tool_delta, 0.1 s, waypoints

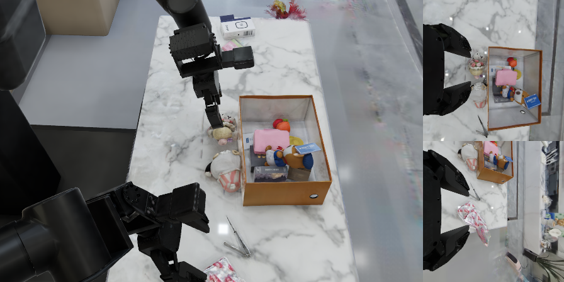R -4 723 269, 62 78 -3, -5 0 -100, 82. L 22 788 679, 26 96 1, 2 0 -100, 71. Camera 911, 0 80 60, 100 0 0

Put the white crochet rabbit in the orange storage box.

R500500500500500500501 L492500553500500500500
